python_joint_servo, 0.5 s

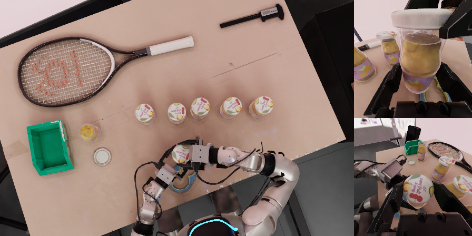R joints -45 -57 24 -34 72 50 10, 259 3 161, 33 84 -43, 93 -37 -2, 58. L joints -6 29 -22 -26 -23 15 -22, 260 -3 95, 59 -81 -8, -81 -59 1, 60. Camera 250 20 1392, 10 -3 -99, -32 -95 0
right.servo_j([-0.784, -0.997, 0.423, -0.599, 1.251, 0.873, 0.179])
right.gripper.move(0.058)
left.servo_j([-0.101, 0.513, -0.388, -0.451, -0.393, 0.266, -0.375])
left.gripper.move(0.060)

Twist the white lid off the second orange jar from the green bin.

right.servo_j([-1.015, -0.914, 0.647, -0.084, 0.801, 0.481, 1.105])
right.gripper.move(0.044)
left.servo_j([-0.464, 0.593, -0.400, 0.063, -0.549, 0.051, -1.067])
left.gripper.move(0.044)
